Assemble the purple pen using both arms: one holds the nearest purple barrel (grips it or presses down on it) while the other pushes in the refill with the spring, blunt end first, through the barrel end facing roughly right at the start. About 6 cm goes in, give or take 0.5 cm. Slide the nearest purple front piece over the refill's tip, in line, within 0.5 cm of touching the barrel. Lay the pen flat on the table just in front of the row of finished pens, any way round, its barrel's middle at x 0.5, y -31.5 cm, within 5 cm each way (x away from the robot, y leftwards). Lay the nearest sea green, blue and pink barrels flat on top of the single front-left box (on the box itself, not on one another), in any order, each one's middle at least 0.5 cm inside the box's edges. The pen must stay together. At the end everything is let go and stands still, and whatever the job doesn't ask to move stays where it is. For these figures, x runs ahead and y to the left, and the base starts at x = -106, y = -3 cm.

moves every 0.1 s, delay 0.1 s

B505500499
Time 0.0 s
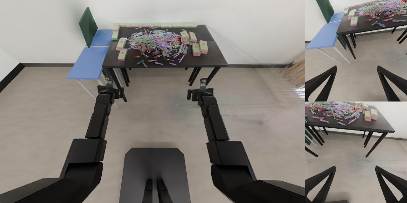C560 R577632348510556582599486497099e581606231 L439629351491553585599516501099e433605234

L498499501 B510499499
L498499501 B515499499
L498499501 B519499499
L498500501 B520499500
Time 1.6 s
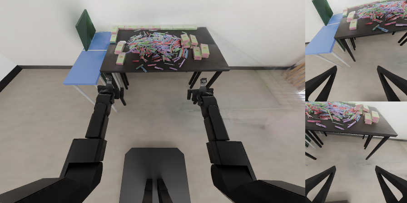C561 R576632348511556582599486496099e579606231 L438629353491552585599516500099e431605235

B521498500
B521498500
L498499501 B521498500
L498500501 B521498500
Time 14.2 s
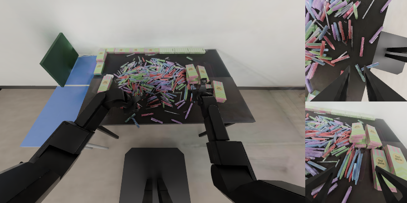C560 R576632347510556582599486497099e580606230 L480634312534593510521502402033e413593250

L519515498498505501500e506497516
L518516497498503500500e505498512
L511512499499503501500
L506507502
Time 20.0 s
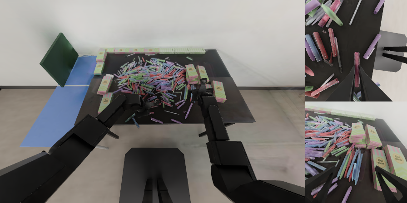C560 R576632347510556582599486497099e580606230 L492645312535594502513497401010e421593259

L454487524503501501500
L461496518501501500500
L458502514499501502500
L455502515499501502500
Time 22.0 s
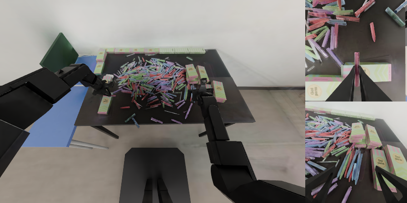C560 R576632347510556582599486497099e580606230 L429641342537593498492501400010e402554286

L473511504499500503500
L483506506
L487506503
L491509500
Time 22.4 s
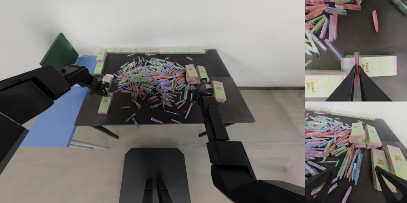C560 R576632347510556582599486497099e580606230 L421644344535594497491500400010e405551290

L495508500
L498508499
L498509499
L498509498
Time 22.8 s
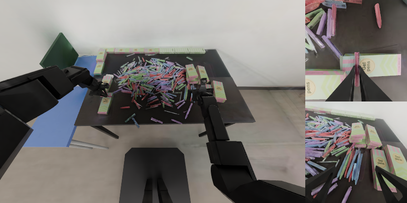C560 R576632347510556582599486497099e580606230 L420647344535594498492501400010e408552292

L497509497
L497506497
L497504496
L499503496
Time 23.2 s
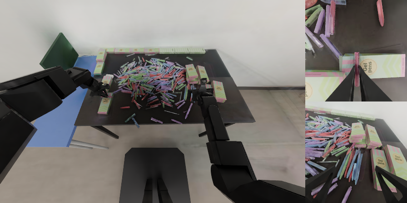C560 R576632347510556582599486497099e580606230 L420648345535594498492500400010e410553293

L499502497
L500502497
L500502497
L500502497
L500502497
L500502497499500500525
L499501498499500500525
L500501499500500500517
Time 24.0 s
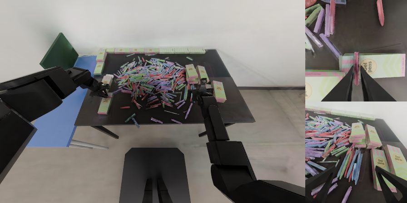C560 R576632347510556582599486497099e580606230 L419649344535594497492500400032e410553293

L499502498
hold
hold
hold
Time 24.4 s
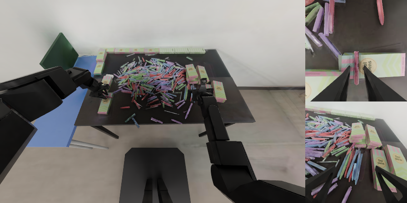C560 R576632347510556582599486497099e580606230 L419649344534594497492500400033e408552292

L502486498
L503472497
L514468492501507498500
L522474485502512498500
L528482486502513498500
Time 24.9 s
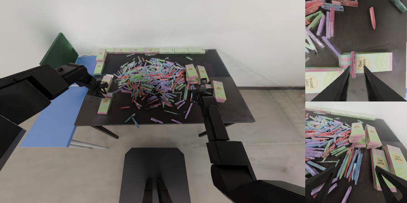C560 R576632347510556582599486497099e580606230 L423639341532594494485499401033e401550287

L532490482501514498500
L531496476499515499500
L527498477499514498500
L526498477500514499500
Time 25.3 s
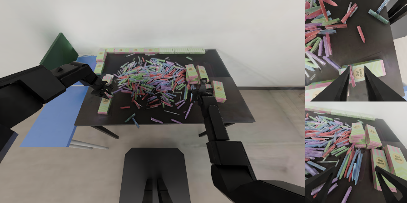C560 R576632347510556582599486497099e580606230 L434636335533594489469500405033e398550285

L525498474500515501500
L523498475499514500500
L525498476499515499500e500495502
L527498475500516500500e502494504
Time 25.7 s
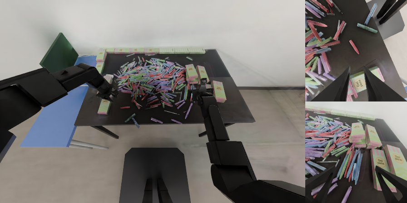C560 R576632347510556582599486497099e580606230 L443637326530594483453499412033e398550284

L524496478500514500500
L526491483501514499500
L529492481501515500500
L528494482501514500500
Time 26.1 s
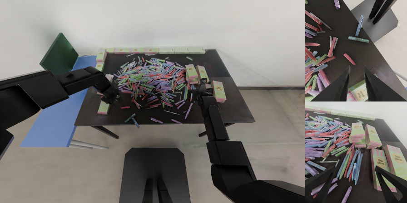C560 R576632347510556582599486497099e580606230 L453635317525594477436499423033e400550286

L533495481500515498500
L533495479500517499500e514495514
L529495481500515499500e513493514
L525502485501510499500
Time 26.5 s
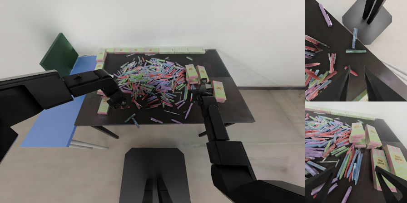C560 R576632347510556582599486497099e580606230 L462635310521594472424498435033e403550288

L517510487501506499500
L515514484499504499500
L513515482498504500500
L511511486498503500500e508504504
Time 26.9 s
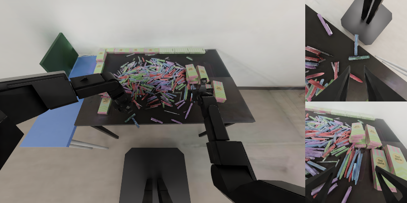C560 R576632347510556582599486497099e580606230 L467639306521594473421500439033e406552290

L508509492e507501504
L503508494
L503506499
L502508499
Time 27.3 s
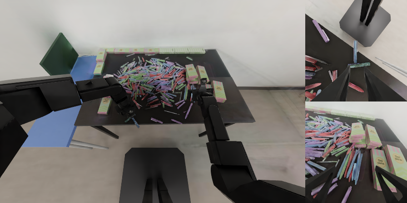C560 R576632347510556582599486497099e580606230 L469641305520594472420500440033e408554291

L503509497
L502510495
L502508494
L500505497
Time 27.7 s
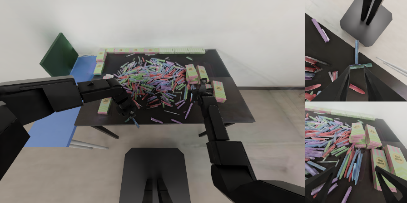C560 R576632347510556582599486497099e580606230 L470643304521594472420500440033e408554291

L500503498
L500503498
L500503498
L500503498
L500503497
L500502498
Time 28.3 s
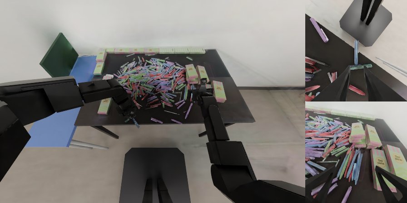C560 R576632347510556582599486497099e580606230 L470644303520594472420499440033e409555291

hold
hold
hold
L504507496
L507513493
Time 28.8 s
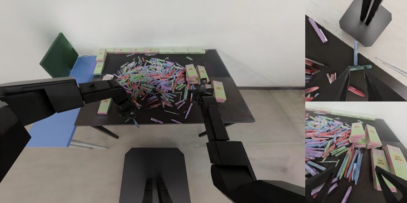C560 R576632347510556582599486497099e580606230 L470645304520594472420500440033e409556291

L508516489
L505509493
L501507498
L500508501
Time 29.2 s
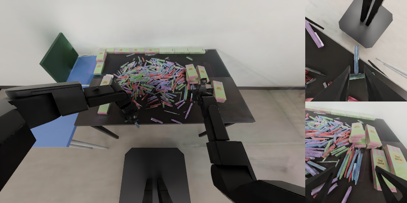C560 R576632347510556582599486497099e580606230 L472649301520594472420500441033e411559290

L500509498
L500509496
L500508497
L500505498
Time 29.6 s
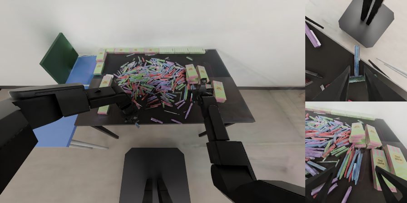C560 R576632347510556582599486497099e580606230 L472653301520594472420499440033e412561290

L500505498
L500506499
L500505499
L500502499
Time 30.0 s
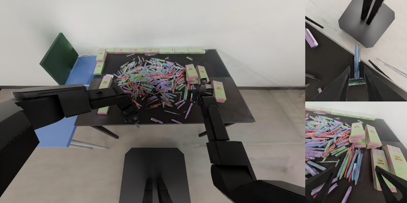C560 R576632347510556582599486497099e580606230 L473655300520594472420499440033e413561290

hold
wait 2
L500500499500501500494
L500500500500501500494
L500499500500500500488
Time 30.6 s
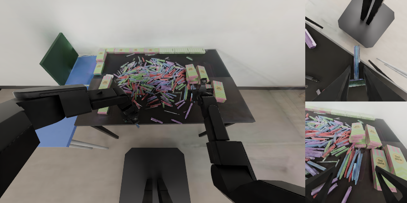C560 R576632347510556582599486497099e580606230 L472655300520594471419499441025e413561290

L501498501501500500488
L501498501500500499488
L501498500500500499490
L499498501500500500492
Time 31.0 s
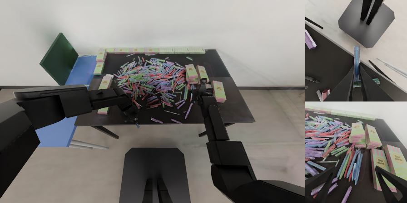C560 R576632347510556582599486497099e580606230 L473655300520594471419500441010e414561290

L499499501500500500494
L499499501501500500495
L499499501501500500495
L499499501500500500504
hold
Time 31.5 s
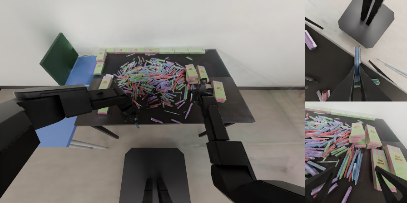C560 R576632347510556582599486497099e580606230 L473655300520594471419500441010e413561290

L497485502
L497471502
L487461510501495499500
L475456524503491498500
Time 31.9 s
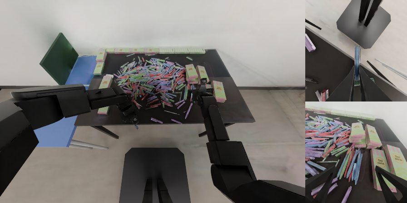C560 R576632347510556582599486497099e580606230 L470647300520593470421497438010e409558289

L464470529503487499500
L463484526503485499500
L470493519501486499500
L466496520500486501500
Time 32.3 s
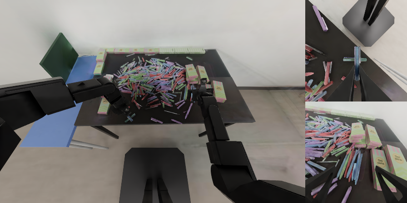C560 R576632347510556582599486497099e580606230 L459642309526594476433500426010e401553285

L464497521500485501500
L465497521501485500500
L463496521501485500500
L462497520500484501500
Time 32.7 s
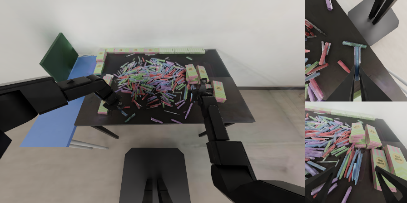C560 R576632347510556582599486497099e580606230 L447642315529594481447499415010e397551283

L465497519500485501500
L463496521501485500500
L462496521501484500500
L462496520501485501500
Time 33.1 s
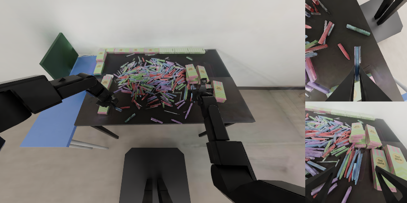C560 R576632347510556582599486497099e580606230 L438642321532594485461499408010e394549281

L462495521501485501500
L462495522501484501500
L463494523501485500500
L467496521501487500500
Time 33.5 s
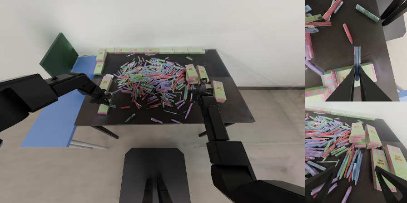C560 R576632347510556582599486497099e580606230 L426643327535593490478498403010e394549280

L471500519502489501500
L477503515502491501500
L485503513501494501500
L491501511501496500500
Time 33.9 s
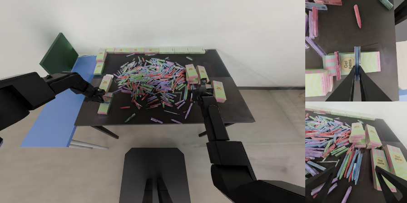C560 R576632347510556582599486497099e580606230 L417645332534594495490499400010e395549282

L495502509
L496502507
L498503505
L500503505
